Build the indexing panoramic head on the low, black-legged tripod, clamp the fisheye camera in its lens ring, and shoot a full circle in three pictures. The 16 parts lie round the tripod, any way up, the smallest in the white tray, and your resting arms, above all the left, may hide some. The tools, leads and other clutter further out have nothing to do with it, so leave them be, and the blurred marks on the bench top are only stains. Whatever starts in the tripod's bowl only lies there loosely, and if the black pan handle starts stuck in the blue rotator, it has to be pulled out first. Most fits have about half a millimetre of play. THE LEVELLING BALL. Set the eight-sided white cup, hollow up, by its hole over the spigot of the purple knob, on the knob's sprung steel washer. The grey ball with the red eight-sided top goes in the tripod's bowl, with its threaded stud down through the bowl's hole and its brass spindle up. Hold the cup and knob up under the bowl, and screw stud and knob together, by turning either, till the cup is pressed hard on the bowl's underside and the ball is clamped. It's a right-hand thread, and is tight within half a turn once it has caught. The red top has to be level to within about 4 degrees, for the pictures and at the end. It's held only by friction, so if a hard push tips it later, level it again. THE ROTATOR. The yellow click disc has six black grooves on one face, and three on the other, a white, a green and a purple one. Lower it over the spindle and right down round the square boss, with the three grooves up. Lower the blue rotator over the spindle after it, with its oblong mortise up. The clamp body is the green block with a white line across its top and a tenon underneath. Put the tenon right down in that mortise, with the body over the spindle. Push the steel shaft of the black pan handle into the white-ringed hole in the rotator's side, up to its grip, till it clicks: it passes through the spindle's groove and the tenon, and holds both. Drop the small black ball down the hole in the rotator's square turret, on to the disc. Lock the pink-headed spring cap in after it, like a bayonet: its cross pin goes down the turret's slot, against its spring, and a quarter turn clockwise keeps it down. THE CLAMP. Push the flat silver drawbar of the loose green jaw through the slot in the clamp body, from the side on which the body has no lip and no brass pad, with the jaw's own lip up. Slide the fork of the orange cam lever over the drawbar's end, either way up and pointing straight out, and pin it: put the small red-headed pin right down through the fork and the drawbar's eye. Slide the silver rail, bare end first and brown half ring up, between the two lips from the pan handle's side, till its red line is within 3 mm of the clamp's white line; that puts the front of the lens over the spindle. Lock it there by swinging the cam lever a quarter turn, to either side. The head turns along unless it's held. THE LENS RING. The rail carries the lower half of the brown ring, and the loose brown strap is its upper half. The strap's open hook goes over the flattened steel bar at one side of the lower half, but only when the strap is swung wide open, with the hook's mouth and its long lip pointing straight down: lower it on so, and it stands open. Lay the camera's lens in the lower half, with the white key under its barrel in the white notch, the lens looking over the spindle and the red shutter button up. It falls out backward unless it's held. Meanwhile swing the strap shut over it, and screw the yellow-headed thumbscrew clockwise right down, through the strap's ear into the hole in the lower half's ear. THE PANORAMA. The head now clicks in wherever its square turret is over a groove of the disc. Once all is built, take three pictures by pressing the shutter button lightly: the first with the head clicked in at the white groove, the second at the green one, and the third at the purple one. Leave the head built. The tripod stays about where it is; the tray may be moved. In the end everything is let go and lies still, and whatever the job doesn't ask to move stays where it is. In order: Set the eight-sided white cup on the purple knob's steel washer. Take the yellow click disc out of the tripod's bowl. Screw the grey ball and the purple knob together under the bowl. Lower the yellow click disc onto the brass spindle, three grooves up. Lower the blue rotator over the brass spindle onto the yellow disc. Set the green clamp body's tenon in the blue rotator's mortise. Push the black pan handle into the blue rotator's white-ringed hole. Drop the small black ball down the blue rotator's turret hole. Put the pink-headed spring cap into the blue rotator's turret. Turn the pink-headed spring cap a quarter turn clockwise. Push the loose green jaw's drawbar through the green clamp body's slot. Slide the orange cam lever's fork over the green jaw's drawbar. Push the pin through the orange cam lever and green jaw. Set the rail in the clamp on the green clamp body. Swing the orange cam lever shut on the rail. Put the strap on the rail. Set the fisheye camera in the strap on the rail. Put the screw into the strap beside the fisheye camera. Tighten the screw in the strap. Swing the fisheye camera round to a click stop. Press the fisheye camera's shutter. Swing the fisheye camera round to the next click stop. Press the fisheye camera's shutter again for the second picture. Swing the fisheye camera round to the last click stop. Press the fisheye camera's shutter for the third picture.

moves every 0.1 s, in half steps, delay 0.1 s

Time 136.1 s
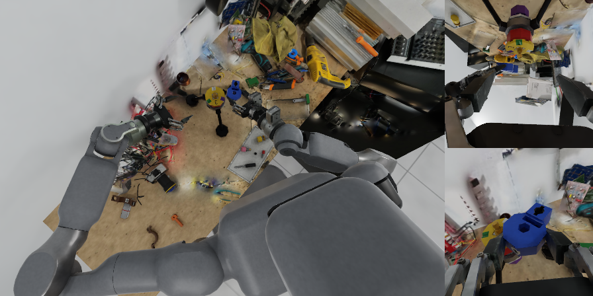C584 R512722331445546570582512556056e638710252 L471708315566556551442495581087e403641191

R432480503502512494490e390544557
R446482504504508494490
R458490503502506494490
R466494502502504494490e449506543
R472494504504504494490e466494554
